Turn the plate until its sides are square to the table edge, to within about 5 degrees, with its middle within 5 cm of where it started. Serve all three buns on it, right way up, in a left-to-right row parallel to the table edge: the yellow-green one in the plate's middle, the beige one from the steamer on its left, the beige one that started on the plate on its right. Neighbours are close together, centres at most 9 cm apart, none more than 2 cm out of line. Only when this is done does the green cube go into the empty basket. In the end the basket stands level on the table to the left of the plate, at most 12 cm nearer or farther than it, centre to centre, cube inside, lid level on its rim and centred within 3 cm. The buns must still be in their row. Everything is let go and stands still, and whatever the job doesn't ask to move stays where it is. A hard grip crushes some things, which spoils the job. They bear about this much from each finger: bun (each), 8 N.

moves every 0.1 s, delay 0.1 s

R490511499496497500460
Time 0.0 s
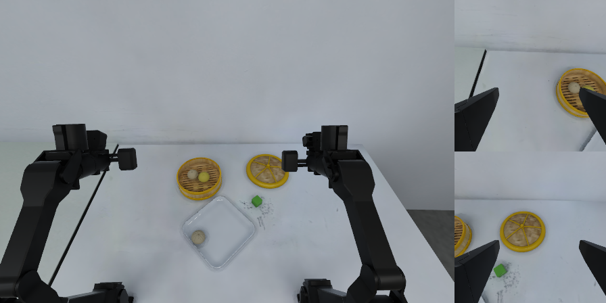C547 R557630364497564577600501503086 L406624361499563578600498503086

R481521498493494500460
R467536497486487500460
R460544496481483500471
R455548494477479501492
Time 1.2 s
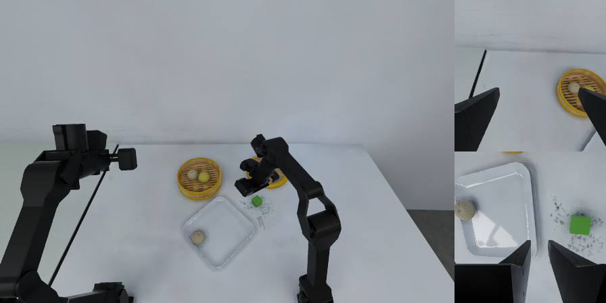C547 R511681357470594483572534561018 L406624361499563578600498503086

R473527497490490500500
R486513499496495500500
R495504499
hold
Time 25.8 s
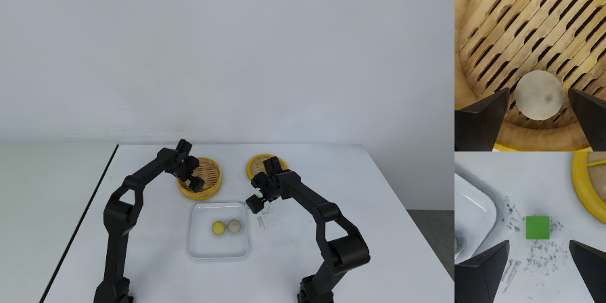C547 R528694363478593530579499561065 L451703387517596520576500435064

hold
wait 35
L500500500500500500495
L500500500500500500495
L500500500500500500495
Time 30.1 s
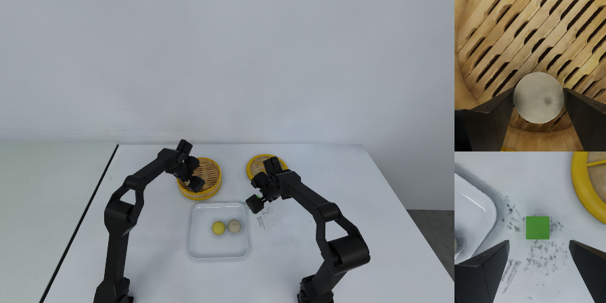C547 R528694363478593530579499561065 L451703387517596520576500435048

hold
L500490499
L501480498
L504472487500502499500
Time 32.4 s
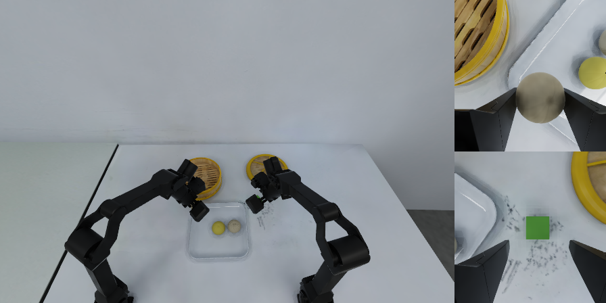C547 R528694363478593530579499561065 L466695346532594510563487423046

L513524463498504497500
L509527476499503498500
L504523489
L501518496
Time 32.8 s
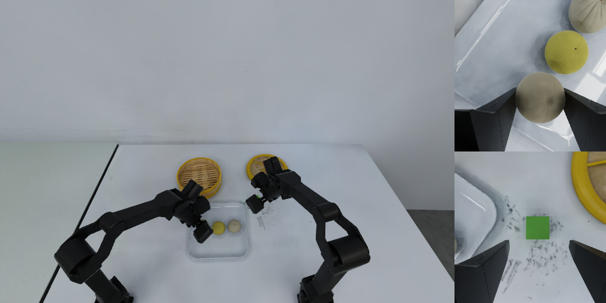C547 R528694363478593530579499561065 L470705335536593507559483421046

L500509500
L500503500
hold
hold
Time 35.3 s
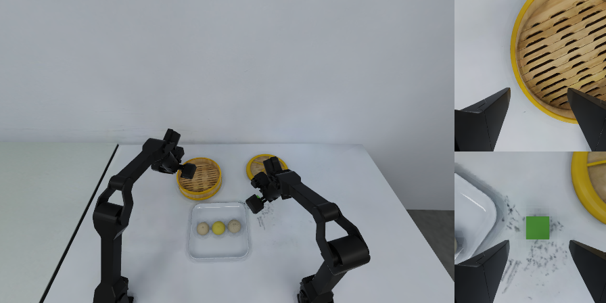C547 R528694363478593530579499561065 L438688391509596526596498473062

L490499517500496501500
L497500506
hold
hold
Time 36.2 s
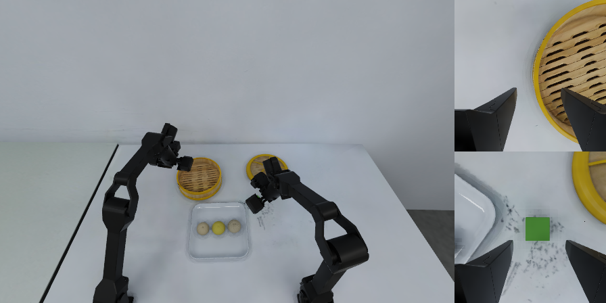C547 R527698364478593529579500561050 L435691398506596526598499478027

R493529511 L501531509500500501509
R495524508 L501524507
R496517506 L501517505
R498508502 L501507502
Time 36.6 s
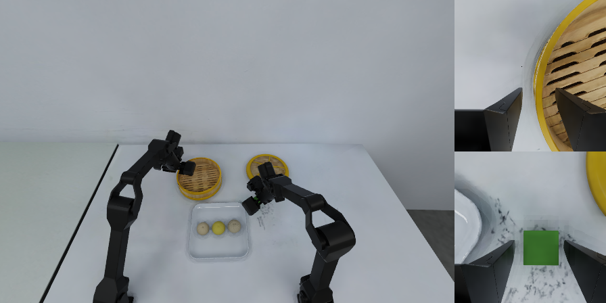C547 R525707367478593530579499561053 L435701401506596526598500478036

R500503501 L501502501
hold
hold
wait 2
R500500500500500500460 L499500500500500499465
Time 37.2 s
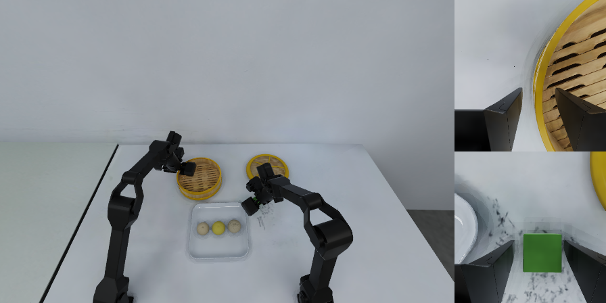C547 R525708367478593530579499561053 L436702401506596526598500478036

R500500500500500500460 L499500500500500499465
R500499500500500500462 L500500500500500500479
R500499500500500500474 L501499500500500500493
R498488499500500500474 L499487497500500500494
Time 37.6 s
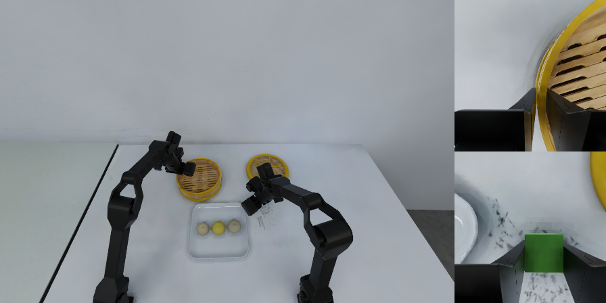C547 R525708367478593529579499561027 L435702401505596526598501478007

R497476498500500500474 L496476493500500500494
R480465491500499501490 L487471475
R464461484 L478474459
R449469477500497501490 L472484449
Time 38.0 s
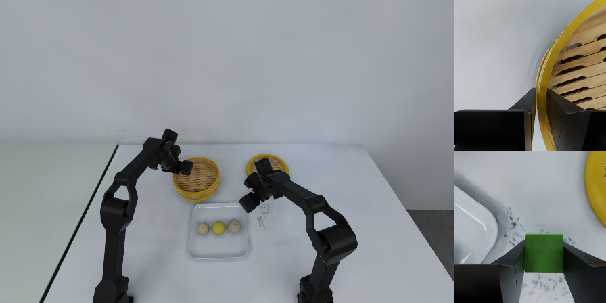C547 R517696364477593529578500562027 L431692392505596526598500479007

R444479475500497500490 L472489447
R442489474500497500490 L472494445
R442492475499497501490 L472496445
R453496479 L471500445
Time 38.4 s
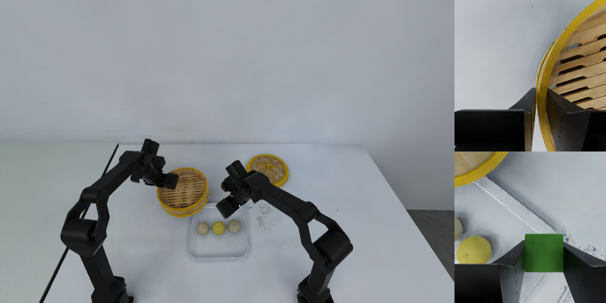C547 R494690354476593528575499566027 L419688370505596526598500479007

R464498485 L471502445499501500494
R483499493 L471506446
R495499498 L471509446
L474513449
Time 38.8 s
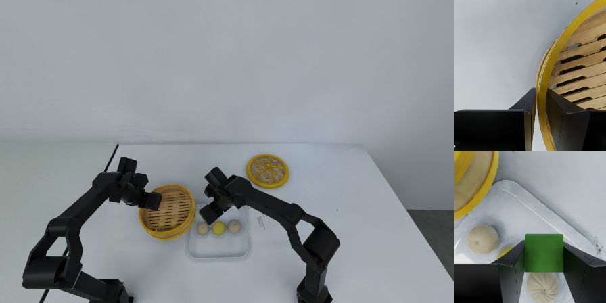C547 R486689350476593528575500566027 L408690348506597525598500478007

L476514453
L482519465
L486522475
L493521488
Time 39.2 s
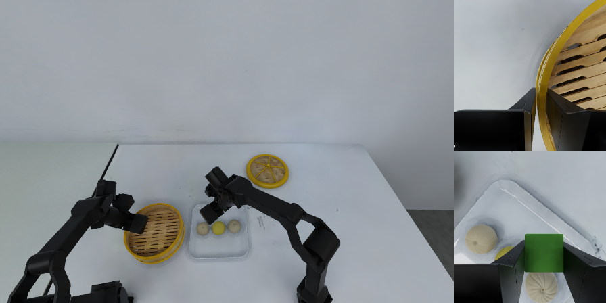C547 R486689350476593528575500566027 L400697333506597525598500478007

L498517496
L501508500
L500503500
hold
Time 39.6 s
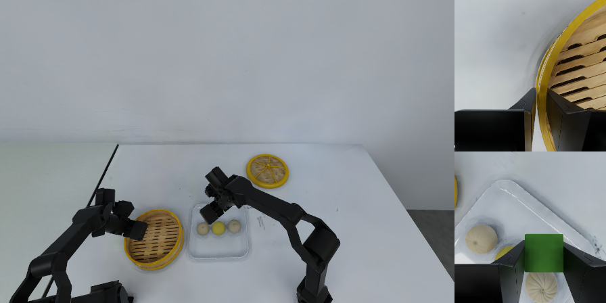C547 R486689350476593528575500566027 L399701332506596526597500478007

hold
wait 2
R488500494500498500490 L500500500500500500529
R477500489 L500500500500500500529
R459499480500497500490 L499490497500500500524
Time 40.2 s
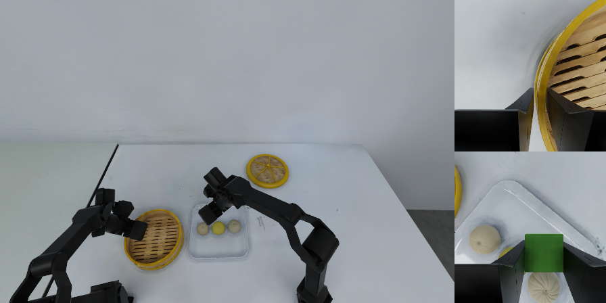C547 R481689348475593528574500568027 L399701332506596526597500478033

R448499474500496500490 L498480494
R440499470500495501490 L489464491500502500500
R439499470499495501490 L480455487498505501500
R439499471499495500490 L466453488498508501500
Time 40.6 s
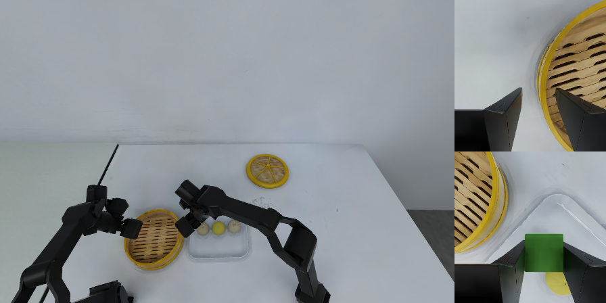C547 R459689337473593526569500572027 L395688329507597525597500475036

R439500471500494500490 L457457489498510501500
R441506472500494500490 L450465491498509501500
R443511475500495500490 L450471492498509501500
R456520482500497500490 L458480495498506501500
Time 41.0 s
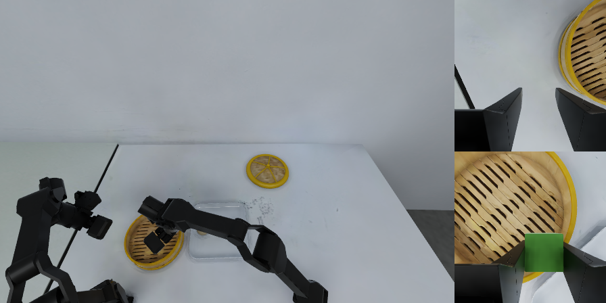C547 R435692325472593523563500578027 L376674325509597521593500464036

R469526490 L467485497499504500500
R484525497 L484493499
R493520501 L494498499
R498511501
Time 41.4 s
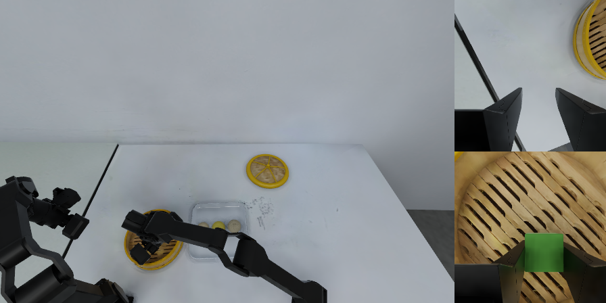C547 R427701322472593523562499578027 L368670324510598520591499459036

R499504501
hold
hold
R501500500500499500522
R500500499500499500522
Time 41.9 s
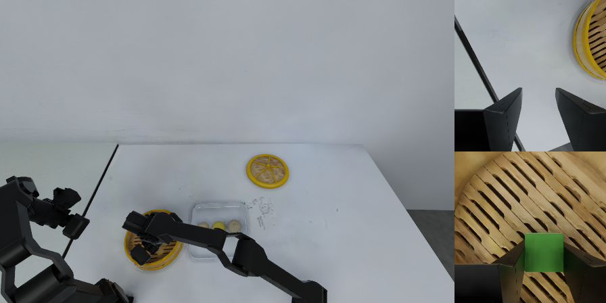C547 R427702323471593524562499578027 L368670324510598520592499460036

R505489497500500500520
R510476494
R527463500500501501500
R541456508501502501500
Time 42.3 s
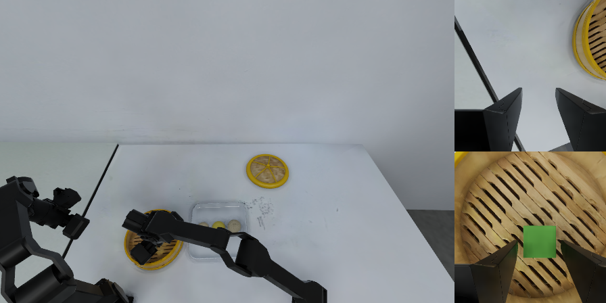C547 R431694321471593524562499578046 L368670324510598520592499460036

R554467522502503501500
R558476531502503502500
R560489537502503502500
R560495540503503502500
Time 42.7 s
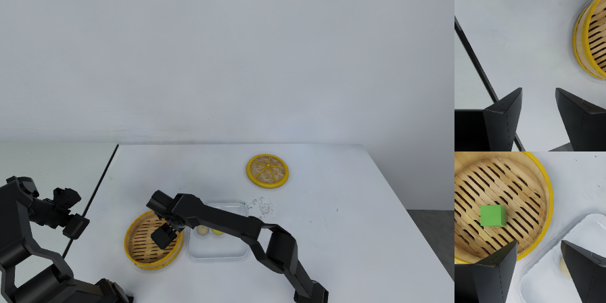C547 R454683333470592527566499575046 L368670324510598520592499460036

R559500542503503502500
R558503543503503501500
R557504544503504502500
R557504544503504502500
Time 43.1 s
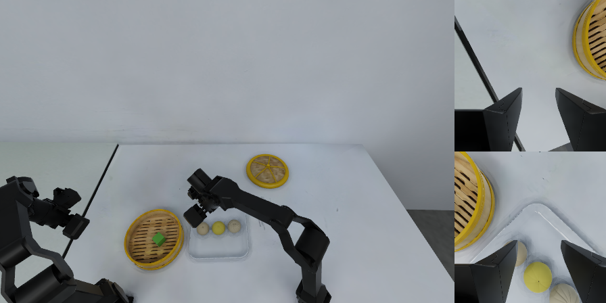C547 R477683351470590532570498571046 L368670324510598520592499460036

R558504544503504502500
R558504543503504502500
R558503543503504502500
R558503544503503502500
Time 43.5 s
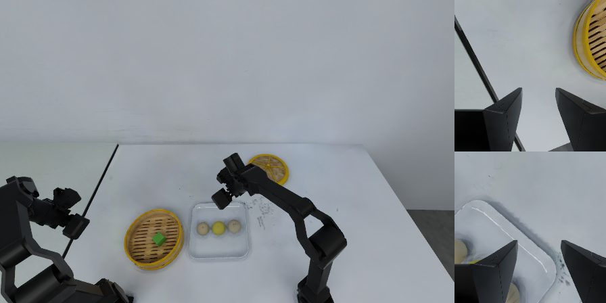C547 R500685369468587537575499567046 L368670324510598520592499460036

R557503543503503502500
R557503543503503502500
R557503544503503501500
R557503544503503501500
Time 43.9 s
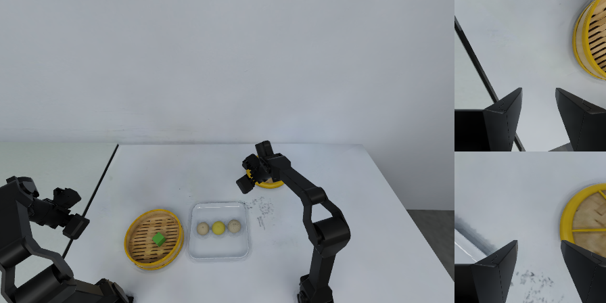C547 R523687387467585541578500563046 L368670324510598520592499460036

R556502543503503501500
R555501542502503501500
R545501533
R535501526501501501500
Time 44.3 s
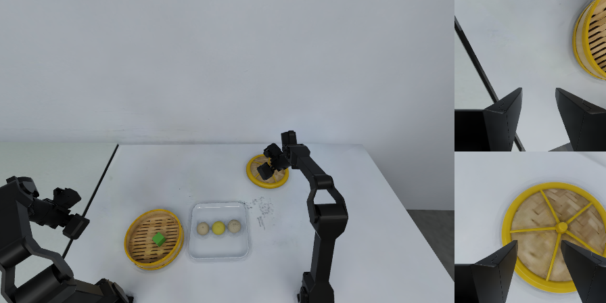C547 R544688403468584544581500559046 L368670324510598520592499460036

R517501513
R505499504
hold
hold
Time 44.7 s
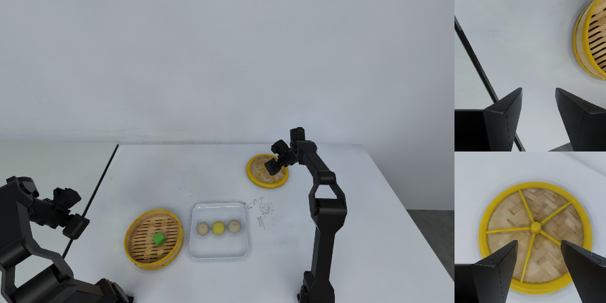C547 R548689406467583544580500559046 L368670324510598520592499460036

hold
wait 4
R496509506501499500495
R492517511501499500495
R490524514
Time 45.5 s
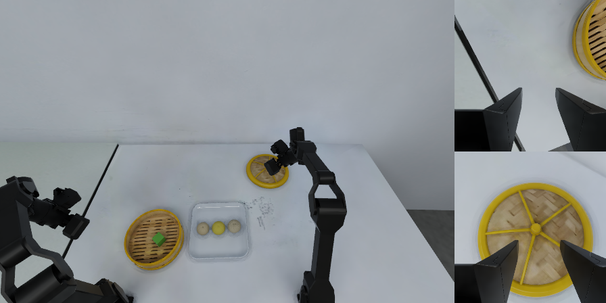C547 R547692408467583545580499560038 L368670324510598520592499460036

R489526515
R492520513
R495514509
R497506505
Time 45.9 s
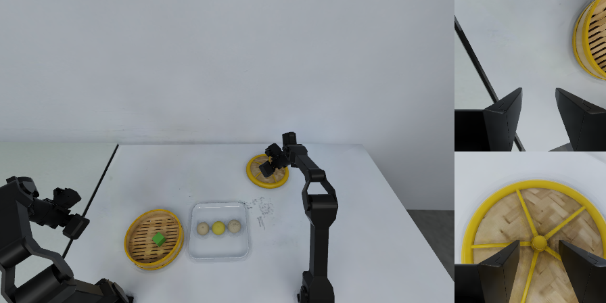C547 R543700412467583545580500560042 L368670324510598520592499460036

R499502502
hold
hold
hold
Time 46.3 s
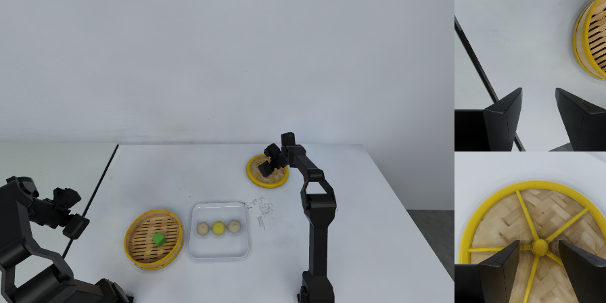C547 R543701413467583545580499560042 L368670324510598520592499460036

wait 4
R501500500500501501460
R501500500500501501460
R500500500500500500474
R500501499499500500486
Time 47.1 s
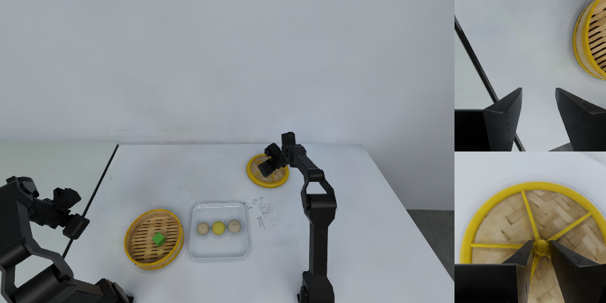C547 R543700413467583546580500559014 L368670324510598520592499460036

R498487497500500500487
R495473495500500500487
R479466484500499500490
R463463475501498500490
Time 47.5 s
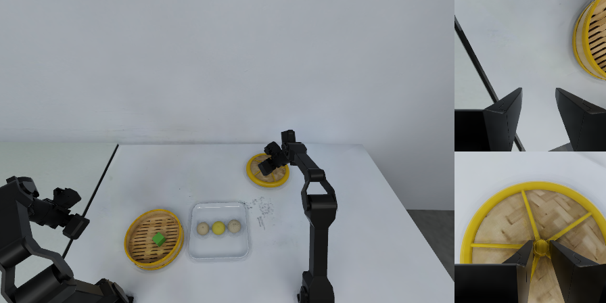C547 R541693411467583545580500560014 L368670324510598520592499460036

R452475466500497501490
R448484463500497501490
R448492462499497501490
R447495463500497500490
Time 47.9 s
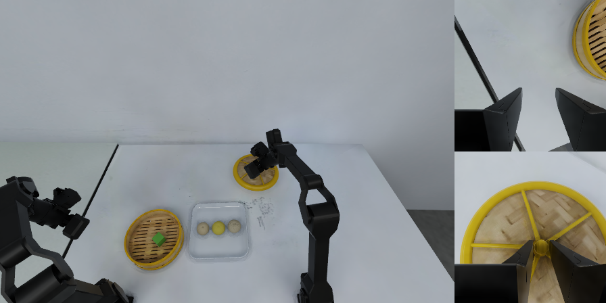C547 R520685396465583543578500563014 L368670324510598520592499460036

R447496463500497500490
R447496463500497500490
R447496463500496501490
R447496463500496501490
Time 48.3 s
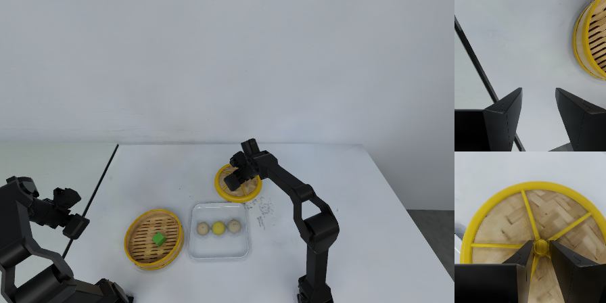C547 R499684381463584541574500567014 L368670324510598520592499460036

R446495462500496501490
R446494462500496501490
R447495462500496501490
R447495462500497501490
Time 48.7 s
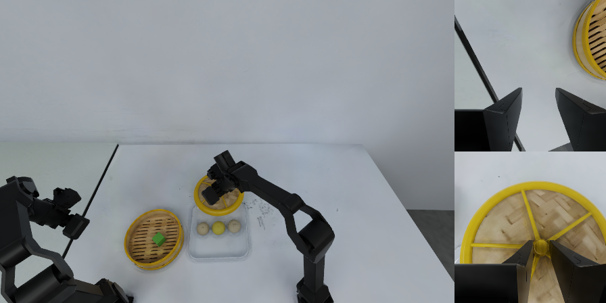C547 R478682365461583539570500571014 L368670324510598520592499460036

R447495463500497501490
R447496463500497500490
R447495463500496501490
R447494463500497501490
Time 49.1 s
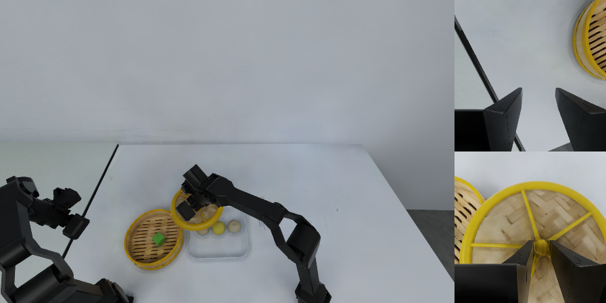C547 R456681350459583537567500575014 L368670324510598520592499460036

R447494462500497501490
R447494463500497501490
R449495464
R451495465499498501490
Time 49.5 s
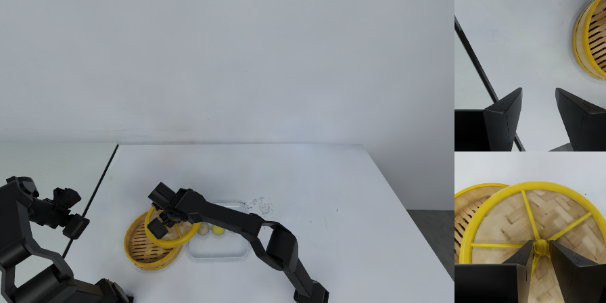C547 R435680335457583535563500577014 L368670324510598520592499460036

R460501471
R468507478500499500490
R482513489
R493514496
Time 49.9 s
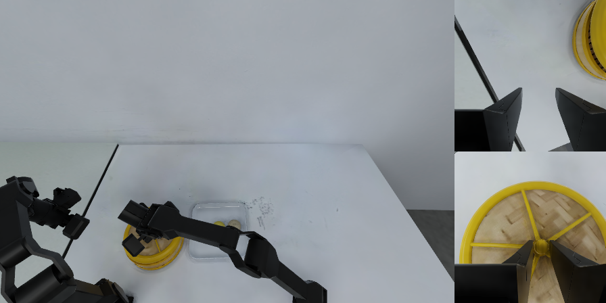C547 R422683325457584534562499579014 L368670324510598520592499460036

R499509500
R499502500
hold
hold
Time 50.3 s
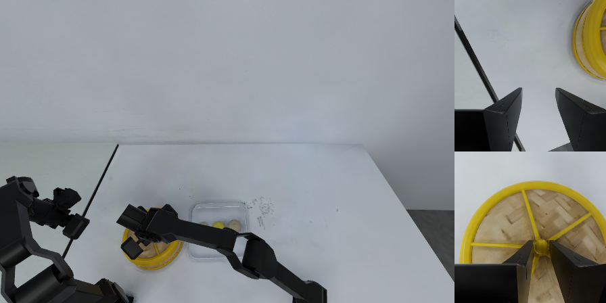C547 R422685325456583535562500578014 L368670324510598520592499460036

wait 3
R500500500500500500532
R500500501500500500532
R500500500500500500528
R500500500500500500507
